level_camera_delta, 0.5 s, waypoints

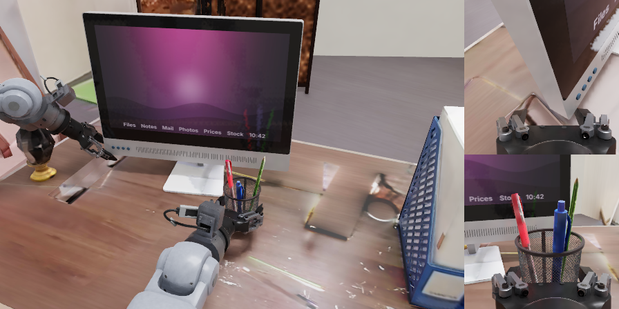R 31 571 660, 38 25 89, 92 0 -39, 81. L -357 590 906, 49 77 41, 46 17 -87, 73. Camera 637, 0 55 83, 100 0 0

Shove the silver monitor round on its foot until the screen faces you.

R499500500500500500494 L503488546510509506498
